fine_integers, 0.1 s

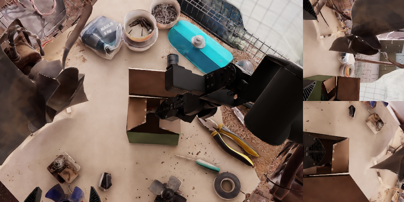R 406 -12 127, 11 58 -81, 98 -18 0, 0. L 268 216 181, 95 -15 -25, -16 -99 1, 108. Camera 168 54 831, 36 -6 -93, -16 -99 0
40632,-1193,12736,-20467,-17004,-6731,0,26814,21633,18064,23998,-1739,18493,10800

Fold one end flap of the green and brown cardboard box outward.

40792,-938,12185,-20495,-16974,-6725,0,26814,21633,18063,23998,-1739,18493,10800
